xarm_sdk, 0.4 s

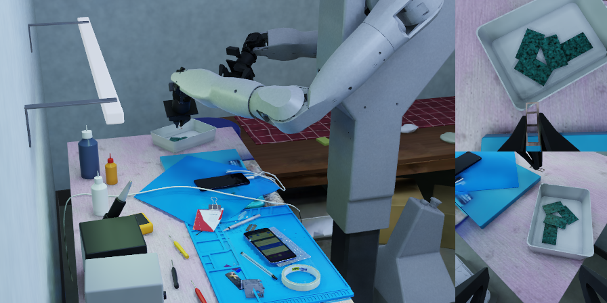R 331 -435 178, 63 54 -56, 65 -76 0, 82. L 545 -265 112, 0 -54 -84, -100 -3 2, 12. Camera 885 1792 888, -22 -89 -39, -97 24 0
right.set_servo_cartesian([330.8, -434.6, 177.6, 179.9, -55.9, 40.7])
right.set_gripper_position(778)
left.set_servo_cartesian([545.1, -265.2, 112.0, 178.8, -32.7, -87.7])
left.set_gripper_position(113)

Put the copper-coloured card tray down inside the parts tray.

right.set_servo_cartesian([330.7, -434.3, 177.8, 179.9, -56.0, 40.7])
right.set_gripper_position(777)
left.set_servo_cartesian([543.4, -355.3, 90.1, 180.0, -34.3, -92.1])
left.set_gripper_position(0)
